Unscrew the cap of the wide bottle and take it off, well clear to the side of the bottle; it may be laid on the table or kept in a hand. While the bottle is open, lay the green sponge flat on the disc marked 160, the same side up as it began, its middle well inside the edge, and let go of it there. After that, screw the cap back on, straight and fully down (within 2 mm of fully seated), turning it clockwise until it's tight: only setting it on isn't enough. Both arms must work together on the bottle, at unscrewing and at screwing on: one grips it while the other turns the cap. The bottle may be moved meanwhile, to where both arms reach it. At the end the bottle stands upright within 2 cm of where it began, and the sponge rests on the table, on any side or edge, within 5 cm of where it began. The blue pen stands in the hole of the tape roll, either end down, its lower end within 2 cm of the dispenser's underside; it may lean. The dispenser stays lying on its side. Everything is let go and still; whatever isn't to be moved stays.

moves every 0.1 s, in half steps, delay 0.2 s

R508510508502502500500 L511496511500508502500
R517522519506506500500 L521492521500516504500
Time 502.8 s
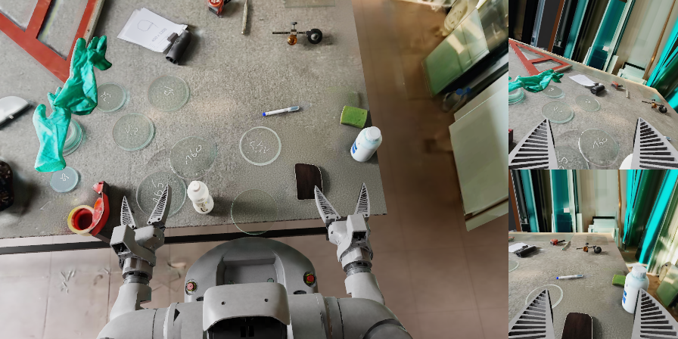C571 R558774335495537593600500506119e545722174 L426771330494534594594470516119e451724168

R538544542514512501500 L547476547502534506500e398564526
R551562559518516499500 L566468564502548508500e362594556
R560574574522520499500 L582462577503556512493
R563576582524522499500e499606584 L583458581505558512493
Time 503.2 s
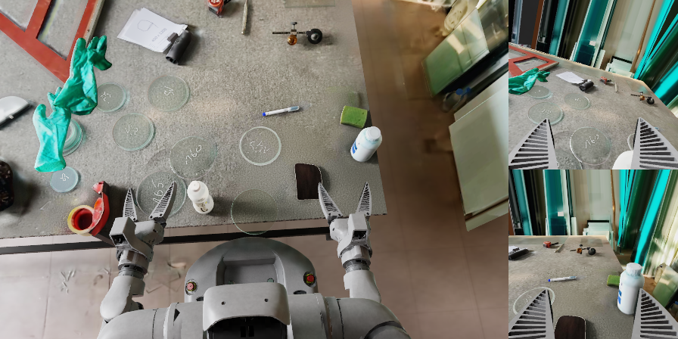C571 R563782340500532595600500500119e544730179 L431770335509535593596473501119e439732173

R565578584524522497500e504604598 L579466581504556526494
R561578586524520497500 L577474579505552542500
R559572582524518495500 L582484575506552560495
R558564576522518495500 L574494573510552575500
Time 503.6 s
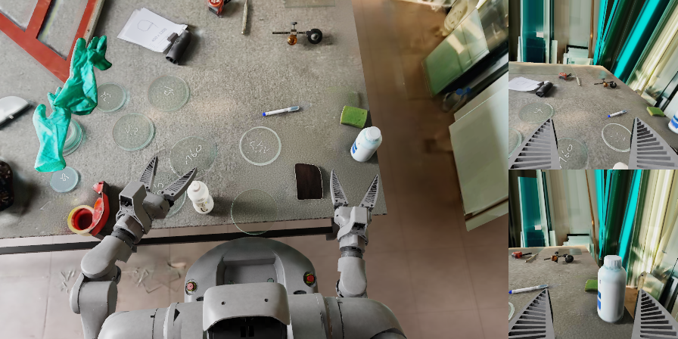C571 R578803356517516597598500483119e542751199 L451764351542540582590490458109e405747205

R539542556516514497500 L562494572511552577495e354390728
R524522541510508499500 L552490571514550573500e390350726
R513506523506504498500e514516531 L524484564513536555500
R505496510e515506509 L503472556512524537500
